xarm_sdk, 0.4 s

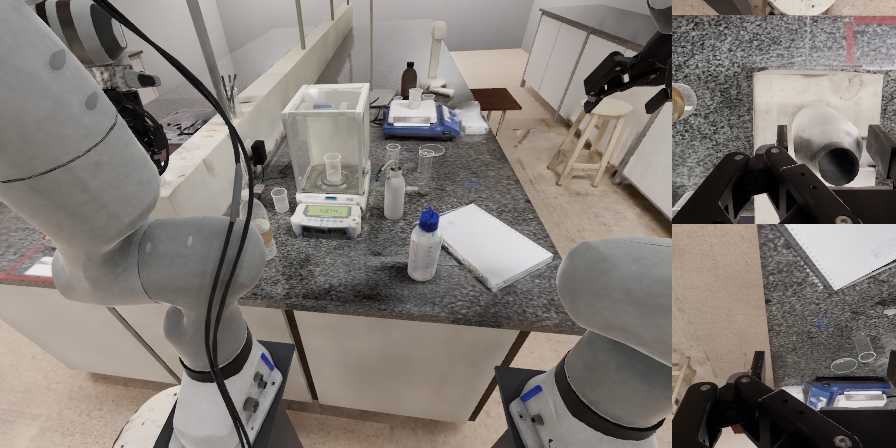R 353 -357 404, 49 1 -87, 3 100 3, 88. L 340 596 290, -18 0 -98, 0 100 0, 60. Camera -234 18 629, 75 16 -65, 15 -99 -7
right.set_servo_cartesian([352.6, -357.3, 403.6, 178.2, 29.1, 177.6])
right.set_gripper_position(850)
left.set_servo_cartesian([340.0, 596.2, 290.0, 180.0, -10.1, -179.9])
left.set_gripper_position(580)

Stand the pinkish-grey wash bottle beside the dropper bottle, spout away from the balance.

left.set_servo_cartesian([340.4, 593.6, 332.0, 179.9, -10.1, -179.9])
left.set_gripper_position(640)
